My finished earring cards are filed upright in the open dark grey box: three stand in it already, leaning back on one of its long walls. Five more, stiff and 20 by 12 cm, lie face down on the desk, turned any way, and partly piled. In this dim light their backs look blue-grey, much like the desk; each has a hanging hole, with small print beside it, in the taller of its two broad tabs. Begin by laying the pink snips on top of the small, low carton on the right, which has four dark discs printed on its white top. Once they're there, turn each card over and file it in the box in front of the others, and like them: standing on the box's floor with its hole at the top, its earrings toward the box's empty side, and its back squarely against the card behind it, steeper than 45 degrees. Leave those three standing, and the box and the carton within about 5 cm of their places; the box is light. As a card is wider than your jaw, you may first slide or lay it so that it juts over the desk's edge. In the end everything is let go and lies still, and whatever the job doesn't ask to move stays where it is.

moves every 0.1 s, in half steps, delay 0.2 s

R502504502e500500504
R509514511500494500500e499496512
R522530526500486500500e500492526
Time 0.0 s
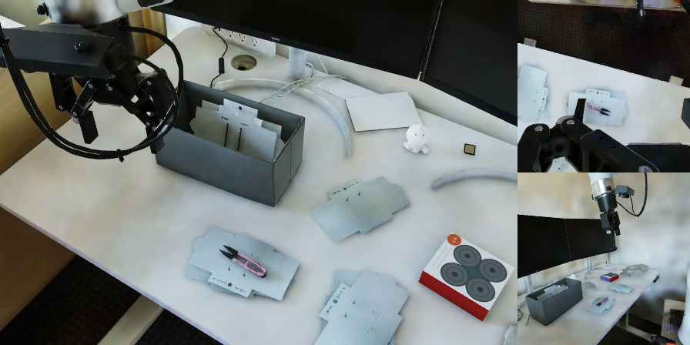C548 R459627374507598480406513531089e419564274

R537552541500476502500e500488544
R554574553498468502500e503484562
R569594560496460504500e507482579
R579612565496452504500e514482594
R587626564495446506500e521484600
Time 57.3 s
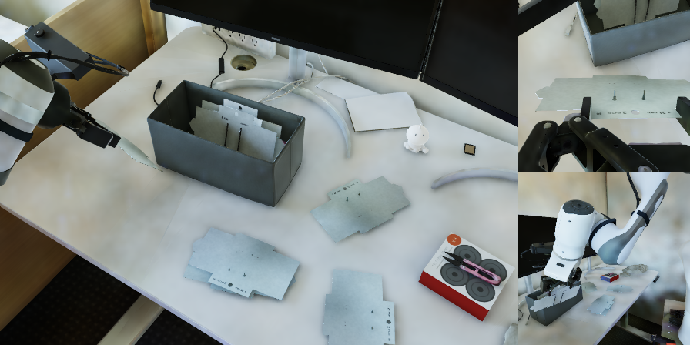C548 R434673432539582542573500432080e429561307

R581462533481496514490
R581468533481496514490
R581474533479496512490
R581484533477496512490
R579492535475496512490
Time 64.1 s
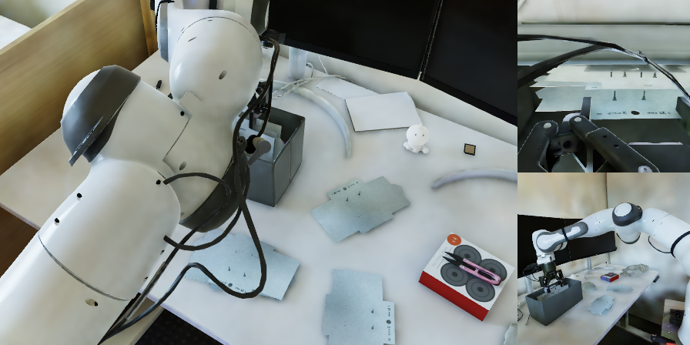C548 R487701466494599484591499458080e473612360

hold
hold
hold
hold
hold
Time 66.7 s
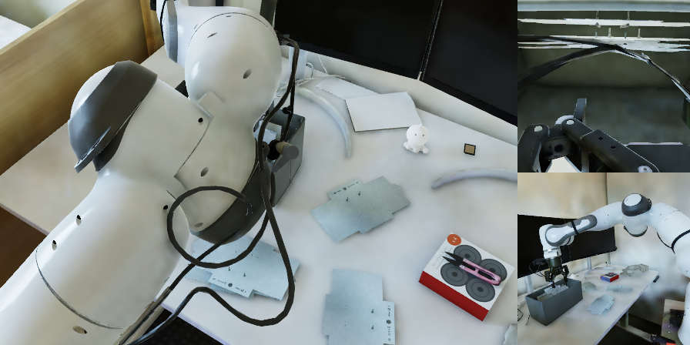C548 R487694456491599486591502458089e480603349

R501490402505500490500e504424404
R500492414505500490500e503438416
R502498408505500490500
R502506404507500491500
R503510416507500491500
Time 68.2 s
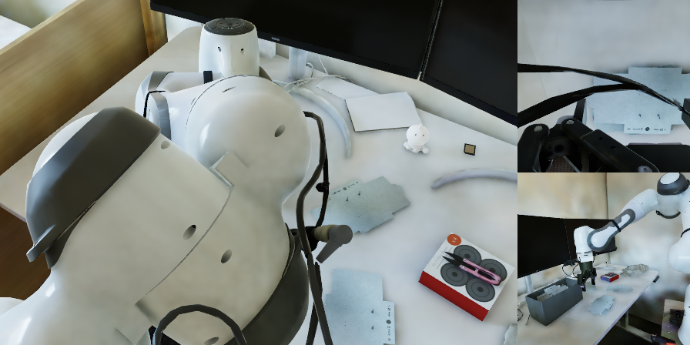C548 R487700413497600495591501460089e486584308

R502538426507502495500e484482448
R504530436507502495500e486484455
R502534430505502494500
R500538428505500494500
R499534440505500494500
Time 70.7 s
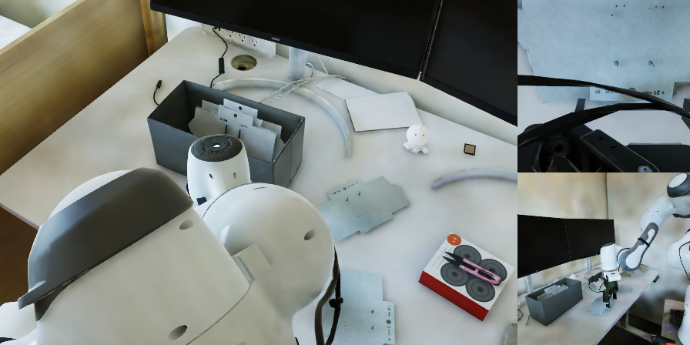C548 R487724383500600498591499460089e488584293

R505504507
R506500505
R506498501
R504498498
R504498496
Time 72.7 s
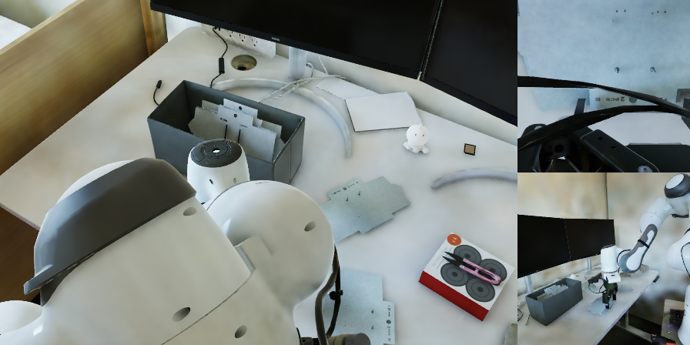C548 R487726384501600499591499459089e488584295

R500512504
R499508506
R499506506
R499506508
R499506508
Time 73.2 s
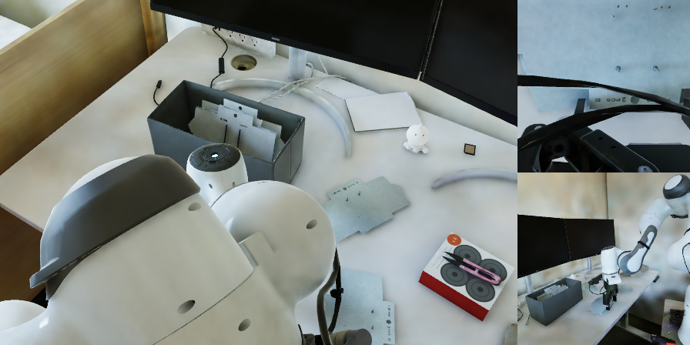C548 R487728383501600499591499459089e489585296

R499506508
R499504506
R497504506
R498502504
hold
hold
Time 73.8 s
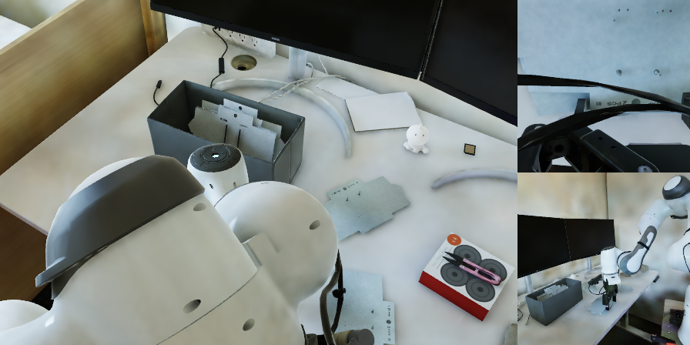C548 R487728384501600500591499459089e490586297

hold
hold
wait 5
R500500496500500500479
R500500496500500500479
R500500496500500500481
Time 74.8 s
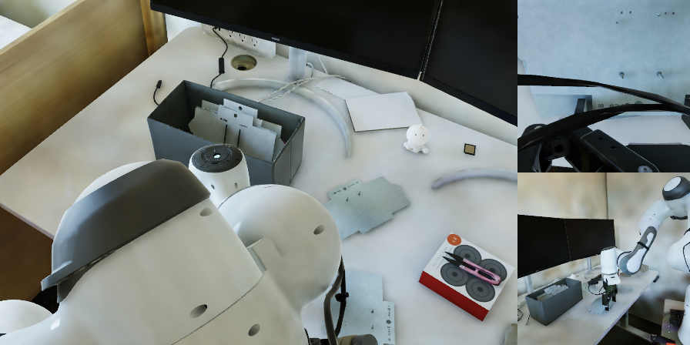C548 R487728384500600500591500459087e490586296

R497502488498500502489
R497502490498500502489
R495500490498500502489
R495500490
R495500490
R495500490
R495500490
R495500490
R495500490
R495500490
R495500490
R495500492
R497502492
R497502494
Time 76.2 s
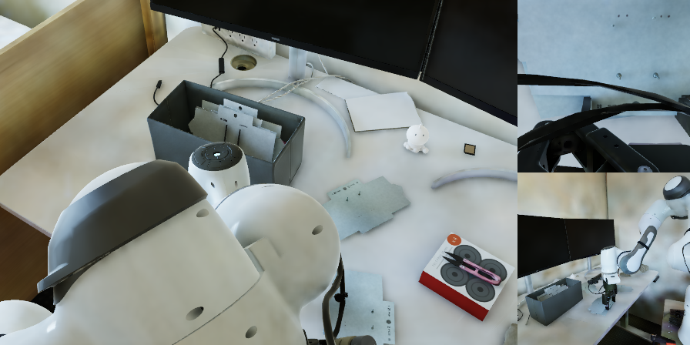C548 R487727384500600500591500459079e490586296

R498502496
hold
hold
hold
hold
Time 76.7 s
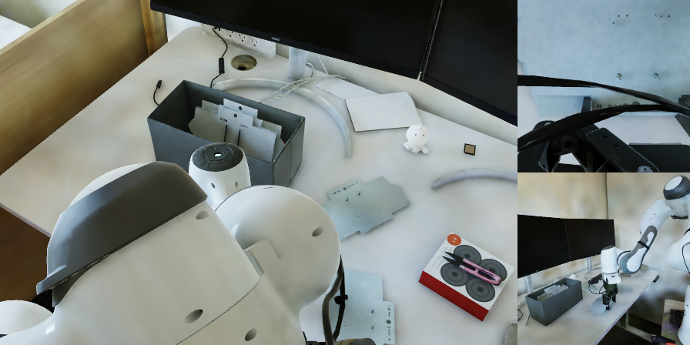C548 R487727384500600500591500459079e490586295

R482486502500502500490
R467470507500504500490
R438450517500508498490
R425434530502510496490
R426430538503514492490
R430436538503514490490
R447448535503514488490
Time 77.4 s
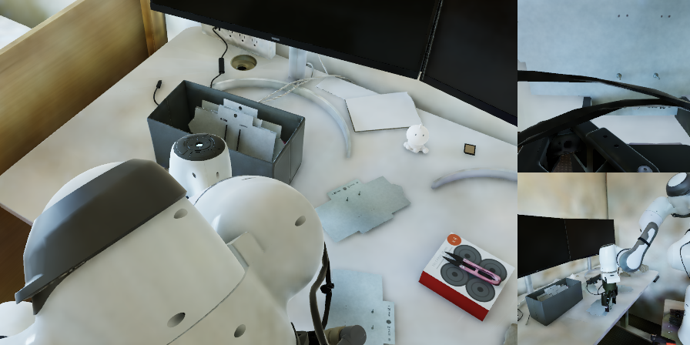C548 R475722384496600498590503457079e487583295

R449454538505514490490e451460528
R444458541505516490490
R450462544507516493490
R441470549507516491490
R433478556507514493490
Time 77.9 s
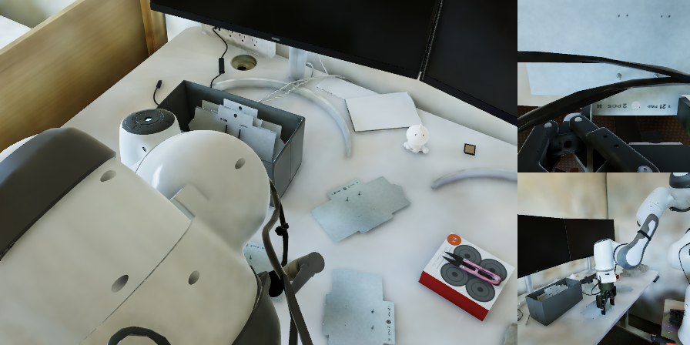C548 R460715386497600497587501451079e480577298

R437482559509514493490
R430486564509514493490
R426490568511514493490
R432490568511512493490
R429492572513512493490
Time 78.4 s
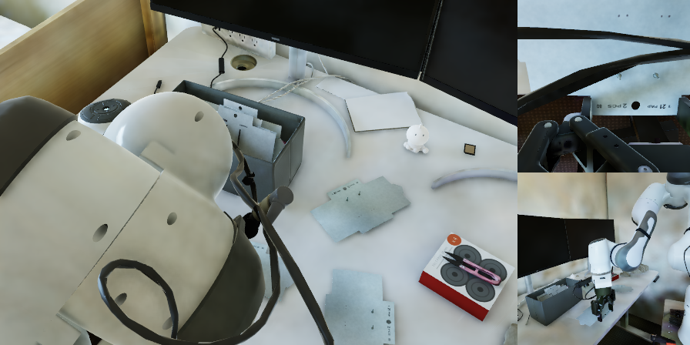C548 R446714388497600495583499445079e476575305

R427492576512514495490
R435490577512514495490
R431490578512514495490
R425488582514514495490
R429488580514514497490
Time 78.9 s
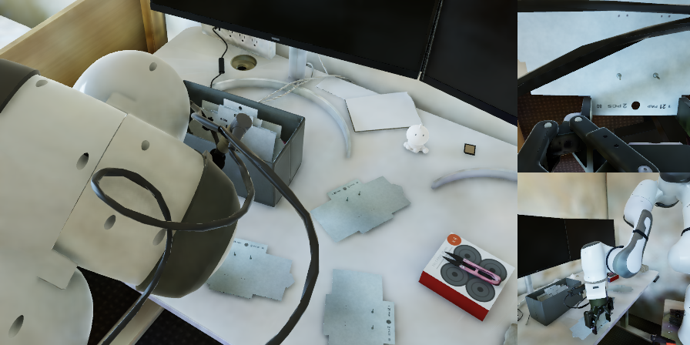C548 R430716392499600494580497440079e471574317

R421488579514514497490
R417488579512514497490
R421488577512512497490
R415490577512512497490
R411494577512514499490
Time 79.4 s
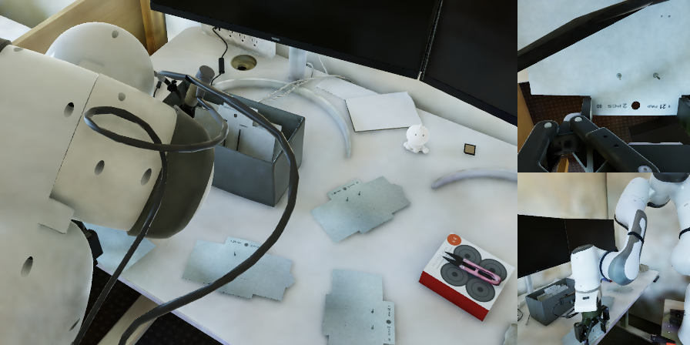C548 R416718396500600494576496435079e465574327

R417496573512514499490
R415504571512512501490e458520565
R418512567510512503490
R422516565510512503490
R430514562510510505490
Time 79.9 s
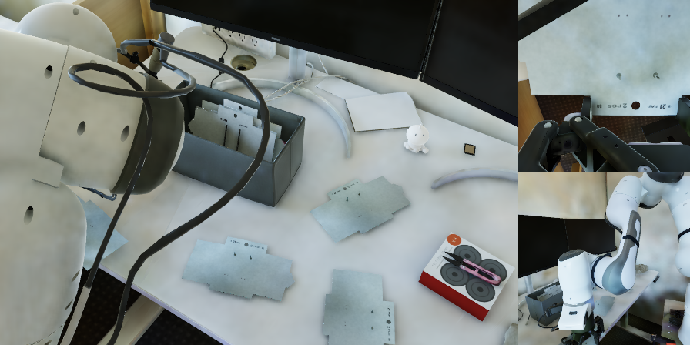C548 R403720401502600496572495431079e458576337

R441516557510508505490
R453518554510506505490
R461520551510504505490
R464520549510504505490
R466516547512504505490
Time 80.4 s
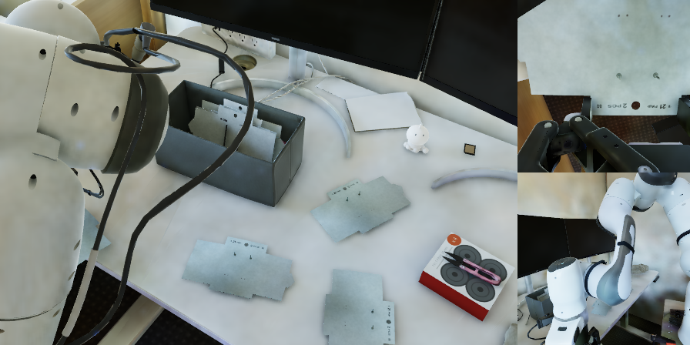C548 R396723403502600495569495428079e455579343

R468514547512502505490
R470514546512502505490
R472512546512502505490
R472510544512502505490
R472508544512502505490
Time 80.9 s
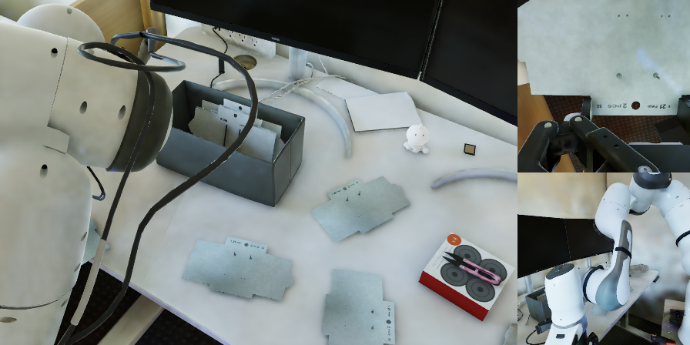C548 R395727404502600495569495427079e455582347

R472504542512502505490
R474502542512502505490
R474500542510502505490
R474500542510502503490
R474500542510502503490
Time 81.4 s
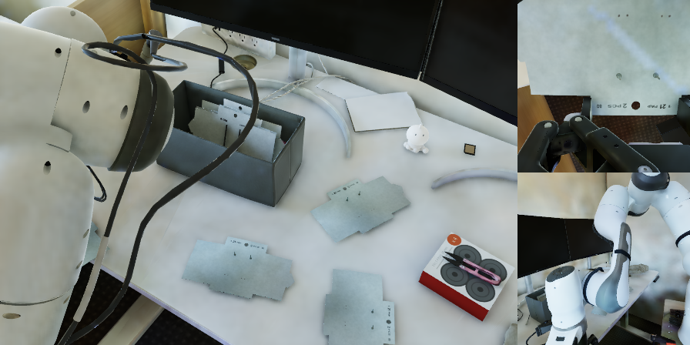C548 R395728404502600495568495427079e455583349

R474500540510500503490
R477500534510500505490
R486500523506500503490
R495500512
R500500504
hold
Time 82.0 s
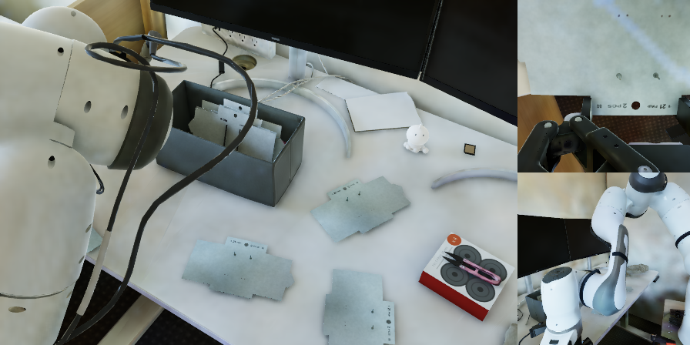C548 R392728409500600499568499427079e454585350

hold
hold
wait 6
R502498498500500500514
R502498498500500500510
R502498498500500500510
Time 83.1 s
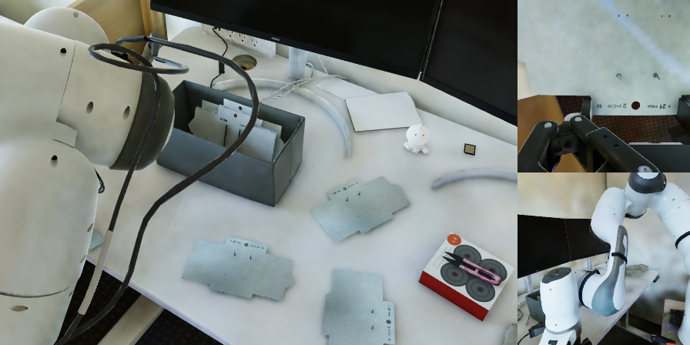C548 R391728410500600500568500427079e454585351

hold
hold
hold
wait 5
R502494498507500493500
R500492498513500487500
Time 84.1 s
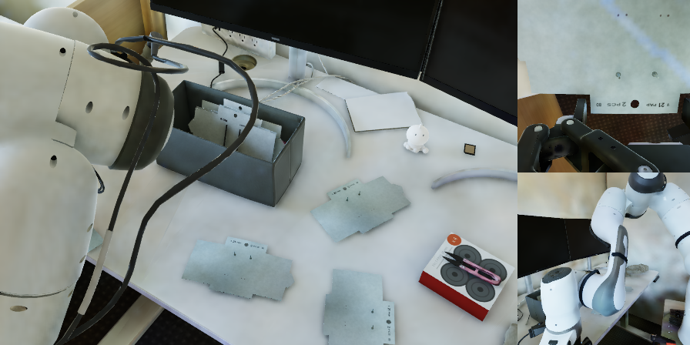C548 R391728410500600500568500427089e454585351

R500486498524500476500
R498482500531500467500
R498480500536502459500
R500480504540502455500
R505480507540502453500
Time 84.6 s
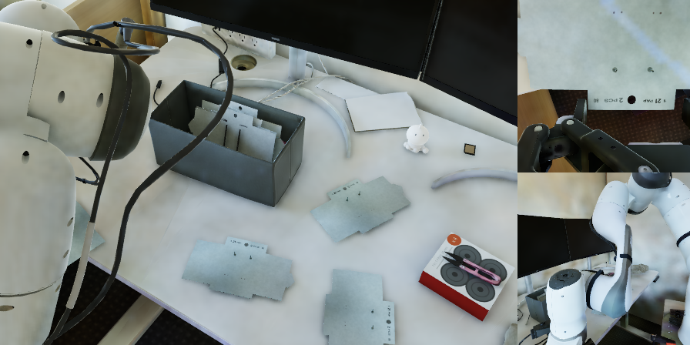C548 R391727408512599512568500427089e446581349

R509482511540502453500
R511484511540502455500
R509488513540502457500
R509492513540502457500
R507494513540502459500
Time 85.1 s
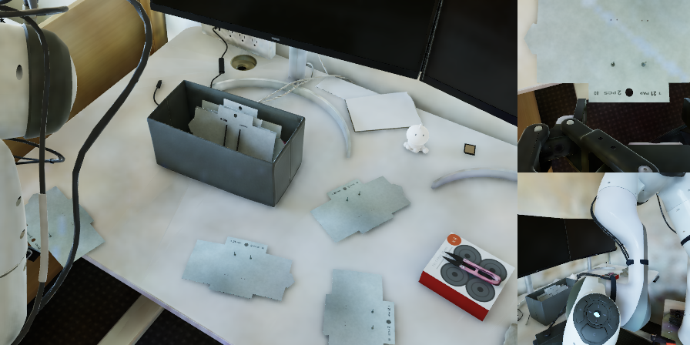C548 R391724408535588532568499427089e432577347

R503498512540502459500
R501506512538502461500
R499512514538502461500
R497516516536502461500
R494518518536502461500
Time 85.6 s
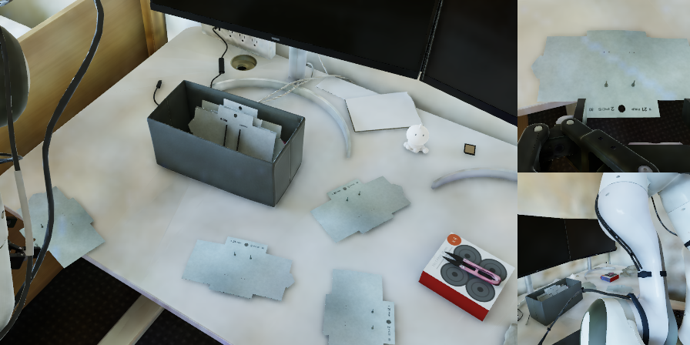C548 R394720409558562553568500427089e419581350

R494522518536502459500
R494522518536502459500
R497524516536504459500
R497528516536504459500
R499530514534504459500
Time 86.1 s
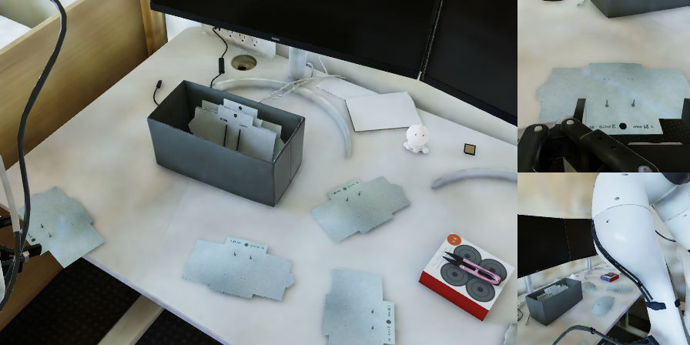C548 R395718410569536563568500426089e408591356

R497530512529502464500
R497530510527502468500
R497530508520502476500
R495532506516502481500
R496534504509502487500
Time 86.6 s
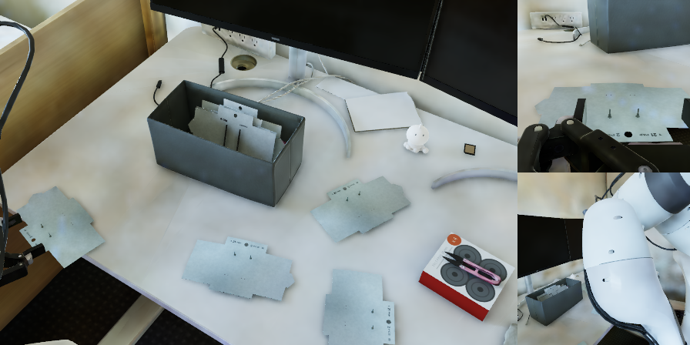C548 R396719412574509567567501426089e396605361

R496536502507500491500
R496532500505500490500
R496528500505500492500
R494524497503500492500
R494520497503500492500
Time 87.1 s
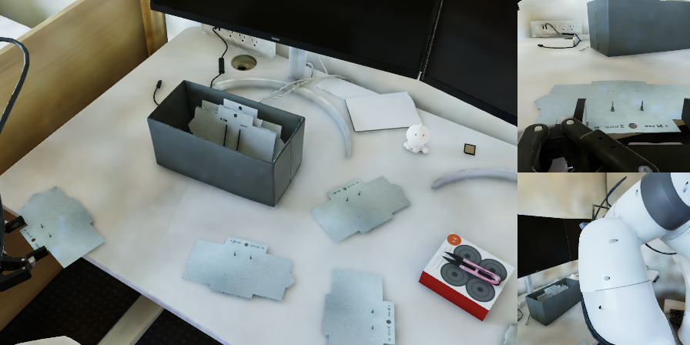C548 R396722413574504567567501425089e393611363

R494518497503500492500
R494518497503500492500
R496518496503500492500
R496518496503500492500
R498516496e482522498
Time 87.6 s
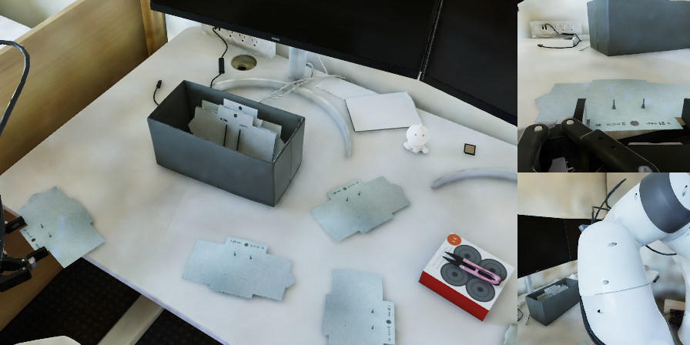C548 R396722413575503566566501425089e392613363

R498510498
hold
R500494500
R502492500
R504494498
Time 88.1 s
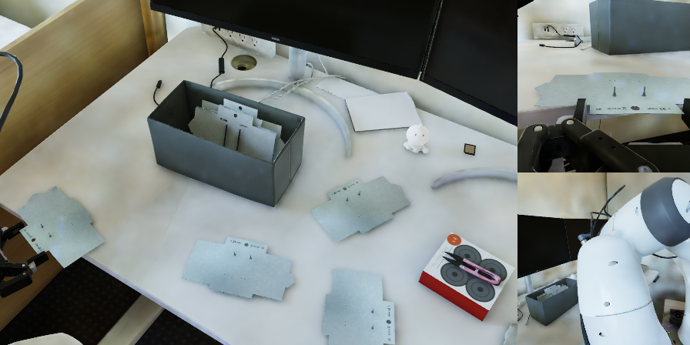C548 R395725413574499567567499426089e389617363

R504494498
R506494497
R506494497
R504494496
R504496496
R504498496
R502500496
hold
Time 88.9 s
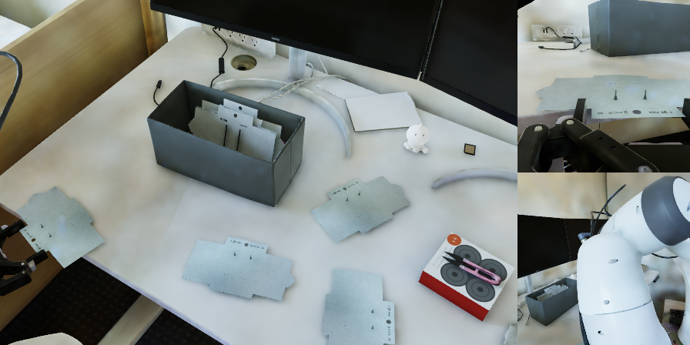C548 R395725413575499566566500425089e389617363

hold
hold
hold
hold
hold
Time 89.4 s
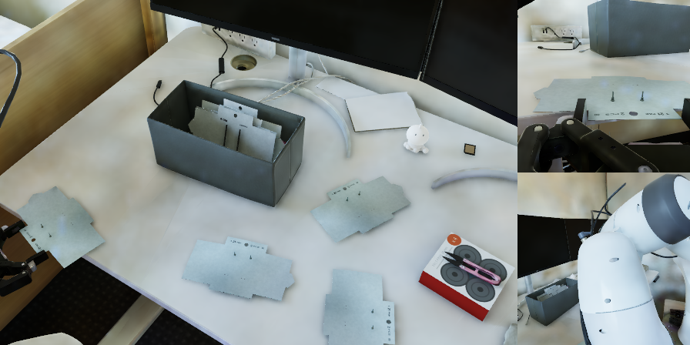C548 R395724412575499566566500425089e390616363

hold
hold
R502500502500500500479
R502500502500500500479
R502500502500500500482
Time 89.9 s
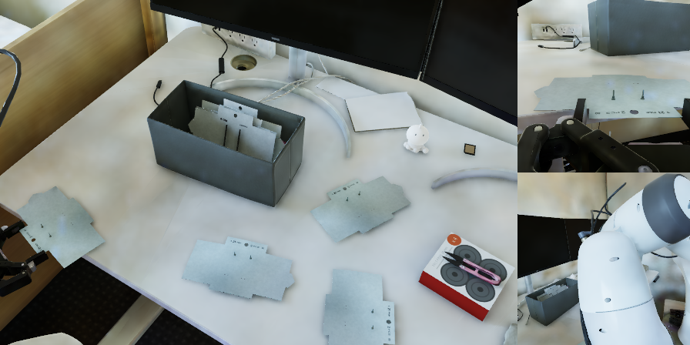C548 R395725413575500567567500425088e390616363

R502500502500500500488
R502500500500500500488
R500500500500500500488
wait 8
R504480504496500504490
R507458507491500509490
R519432514482500519490
R530410519474500526490
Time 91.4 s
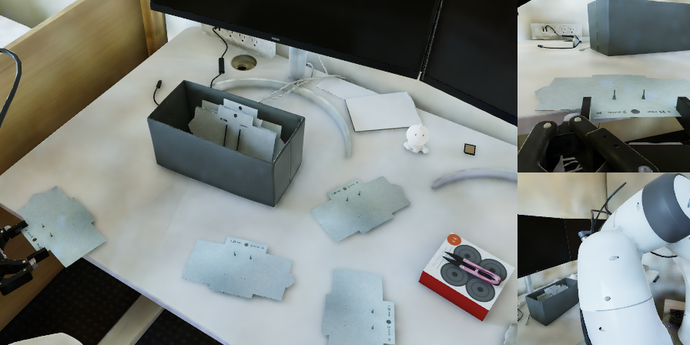C548 R395724413575501566566500425080e391613363

R542398522467498531490
R552392523465498533490
R558392521465496533490
R559396517467496531490
R559402515467494529490
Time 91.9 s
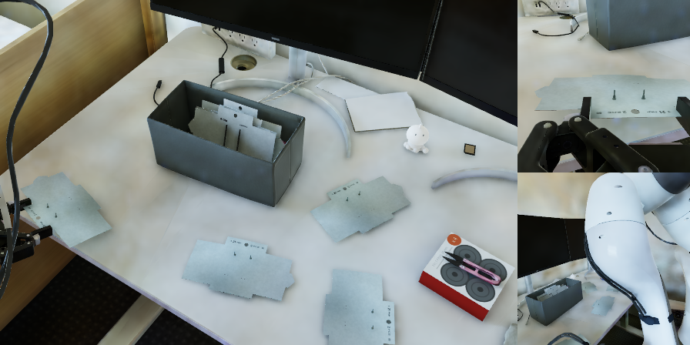C548 R400712418573526564565502424080e406592356

R557406515469494527490
R559408519471494528490
R558406521472494526490
R560408523472492526490
R562412526474492524490
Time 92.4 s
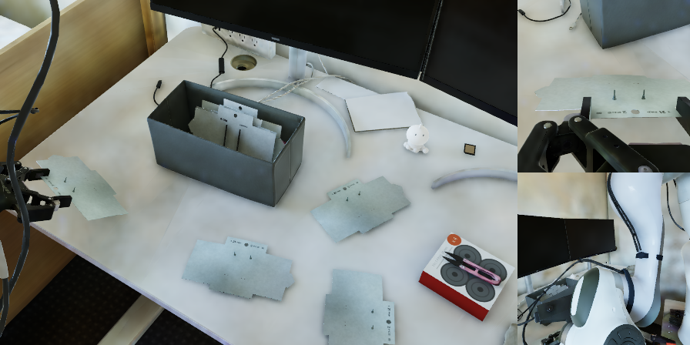C548 R411698422563554555565501424080e421569333

R564418528476492522490
R564424528478492520490
R560434527478492518490
R558440527478492518490
R556446527480490516490
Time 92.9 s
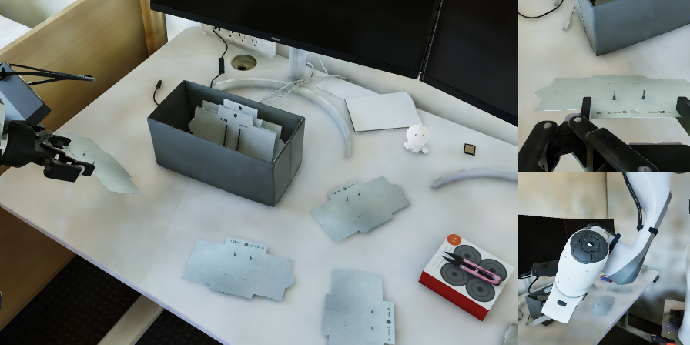C548 R423684427550573546566501425080e423562314

R556450529481490514490
R557452533481490514490
R559454537481490514490
R563456540481488514490
R563458542479488514490
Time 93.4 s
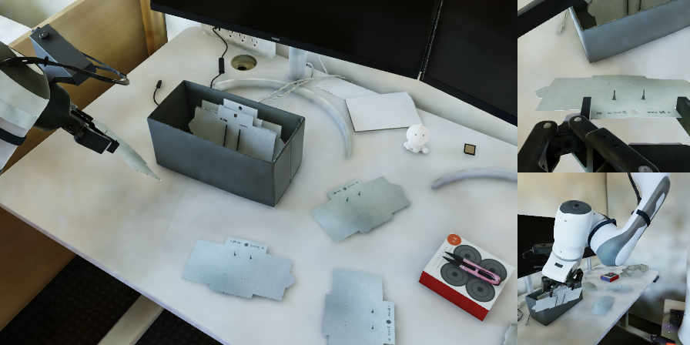C548 R434674431539584538568502426080e425561307

R564464544479486514490
R564466544477486514490
R565474542475486514490
R562482546473484514490
R564490550471484513490
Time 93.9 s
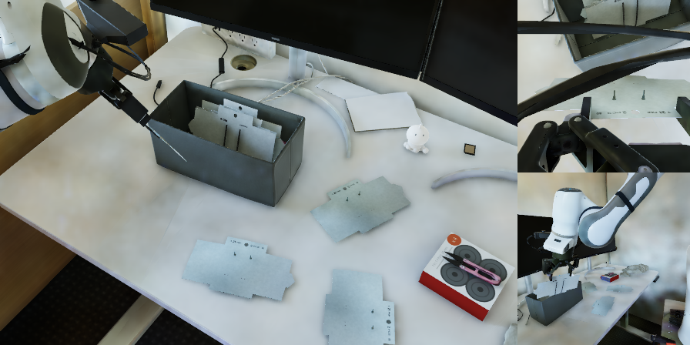C548 R448664436528590533571504429080e427561307

R568496554471482515490
R571504560468480517490
R577510563468478517490
R557516555473482514490
R555528557473480516490
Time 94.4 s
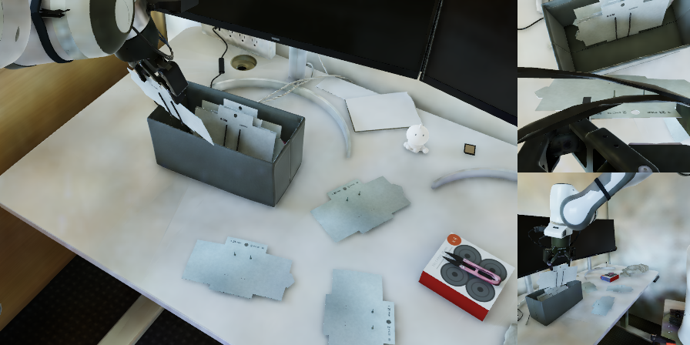C548 R463658443517596523576502435080e433562315

R555538559470476517490
R546536552473478516490
R551550557470478517490
R551562559468476519490
R540558552472480518490e573572607
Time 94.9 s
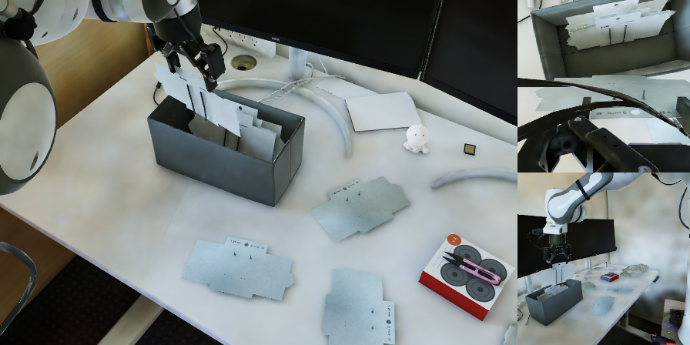C548 R474660450509599512581500442080e440568329

R537572555472480518490e581584609
R533584553472480518490
R532578545475480514490
R528590545475480512490
R525598540475482512490
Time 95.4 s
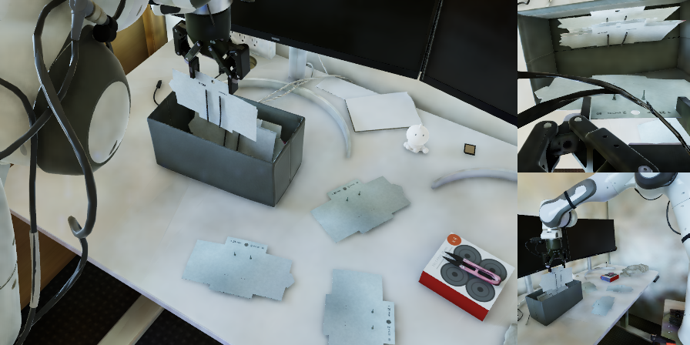C548 R481669456500600501586500448080e449576342

R521590534477484512490
R519594532481486510490
R520592526483488511490
R516582520485490509490e554594551
R513574515487490509490
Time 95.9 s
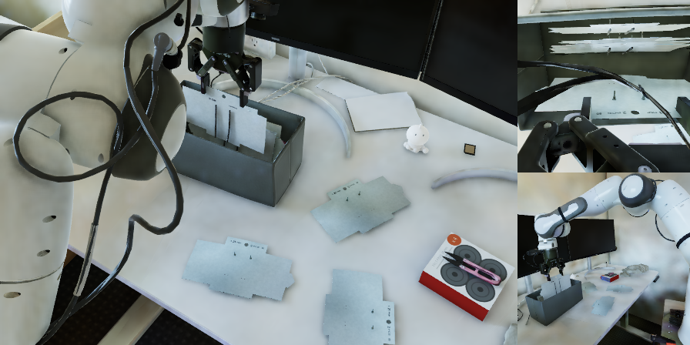C548 R484683461497600491589499454080e458589353

R511564511489494507490
R509556507489496507490
R506544503490496505490e536560521
R504540500490496503490e537556515
R504538500492498505490
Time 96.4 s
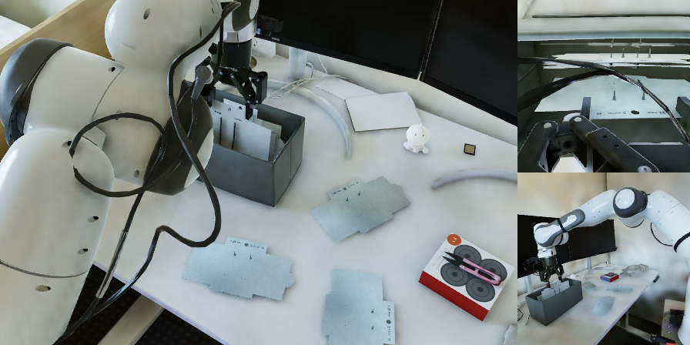C548 R486693464495599488590500457080e463598358

R508540499492500505490
R508536497492500505490
R507534495492500503490
R504534496492500503490e529546509
R503532494492500503490e534546507
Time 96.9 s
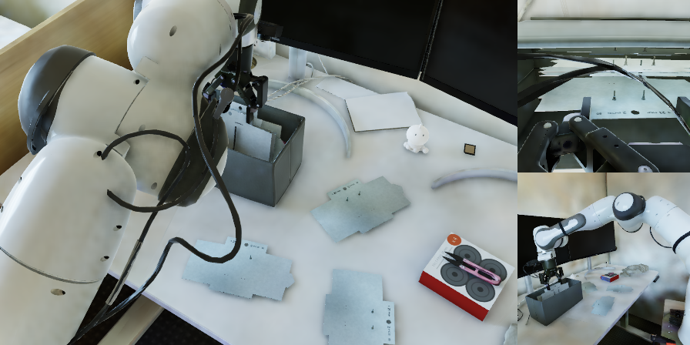C548 R486697465494599487591500458080e467602359

R505532494492500503490
R509530493493500505490
R509528493492500505490
R507522493492500503490
R505520494492500503490
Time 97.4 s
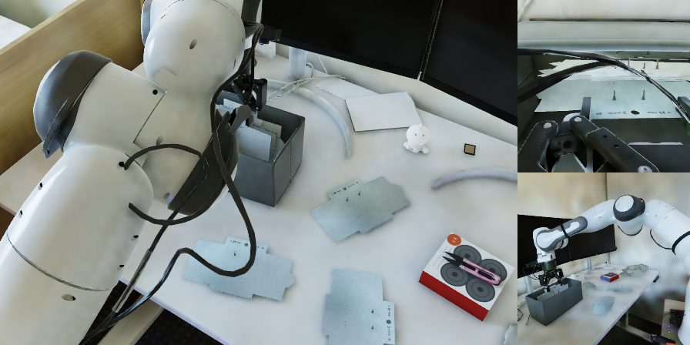C548 R486699465494599487591500458080e470605358

R505520492492500503490
R505520492492500503490
R507520495494500501490
R504514498
R502506500
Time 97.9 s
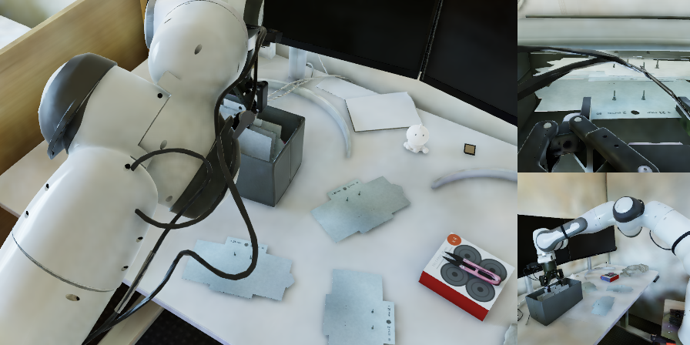C548 R486700465494599485591499459080e470606359

hold
hold
hold
hold
hold
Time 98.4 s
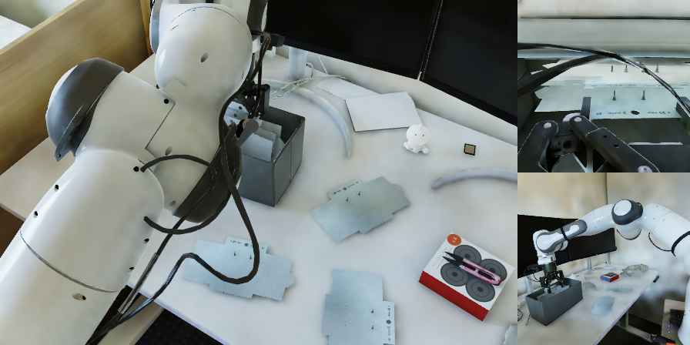C548 R486701465493598484591500458080e471609360

hold
hold
R500498498500500500514
R500498498500500500509
R500498498500500500509
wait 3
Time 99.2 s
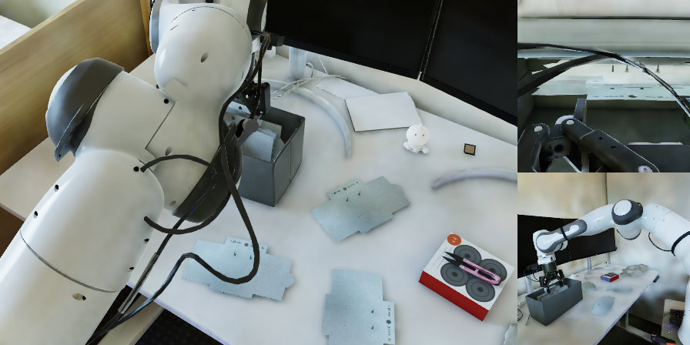C548 R486701465493598484591500459089e471609360

hold
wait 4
R497486490500508500500
R494474481500518500500
R491460469500532500500
R488450459502542500500
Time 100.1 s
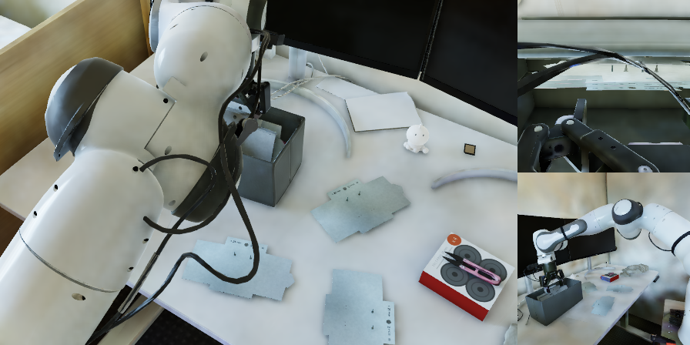C548 R486700465493598484590499457089e471608359

R486450453504548500500e516426437
R486454451504552500500e512424433
R486462449506554501500
R486468449506554501500
R486472449504554498500
